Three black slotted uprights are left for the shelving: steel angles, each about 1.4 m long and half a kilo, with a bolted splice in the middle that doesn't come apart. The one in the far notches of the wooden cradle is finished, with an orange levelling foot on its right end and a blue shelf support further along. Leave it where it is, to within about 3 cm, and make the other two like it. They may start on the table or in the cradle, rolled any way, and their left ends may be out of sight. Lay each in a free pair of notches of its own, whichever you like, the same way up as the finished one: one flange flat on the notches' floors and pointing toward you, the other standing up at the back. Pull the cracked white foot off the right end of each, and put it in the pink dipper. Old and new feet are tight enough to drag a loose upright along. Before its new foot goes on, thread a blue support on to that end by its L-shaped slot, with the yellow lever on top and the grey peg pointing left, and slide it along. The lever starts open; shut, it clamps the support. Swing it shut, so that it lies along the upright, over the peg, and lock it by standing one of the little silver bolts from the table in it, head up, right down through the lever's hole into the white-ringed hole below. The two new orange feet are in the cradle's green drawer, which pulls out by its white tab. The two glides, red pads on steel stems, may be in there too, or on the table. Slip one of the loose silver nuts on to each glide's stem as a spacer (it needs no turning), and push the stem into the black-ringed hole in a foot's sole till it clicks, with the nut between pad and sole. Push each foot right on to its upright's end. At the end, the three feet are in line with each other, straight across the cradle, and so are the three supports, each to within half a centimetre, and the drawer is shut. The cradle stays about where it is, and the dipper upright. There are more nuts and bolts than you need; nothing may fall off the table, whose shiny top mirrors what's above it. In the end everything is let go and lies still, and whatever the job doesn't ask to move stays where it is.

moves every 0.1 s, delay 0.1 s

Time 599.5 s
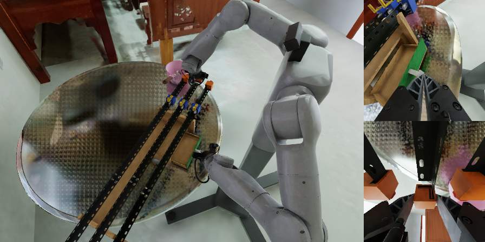C552 R526710498522585548409499542040e554590456 L521727376477571566594534496000e572643274

L469498514
L479498509
L483498507
L485499507
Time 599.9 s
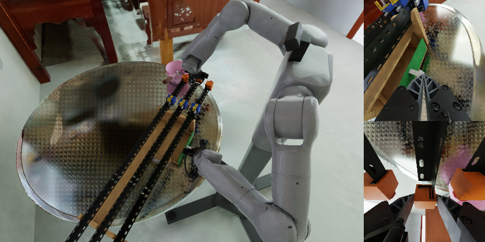C552 R526710498522585548409499542040e554590456 L511727380476571566594535496000e567650279

L485499507
L487499505
L491499503
L493499503
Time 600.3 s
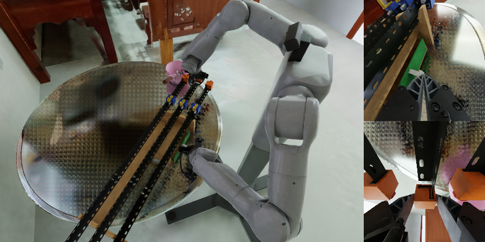C552 R526710498522585548409499542040e554590456 L506726382476571566594535496000e565652281

L494500503
L494500502
L494499502
L493499502
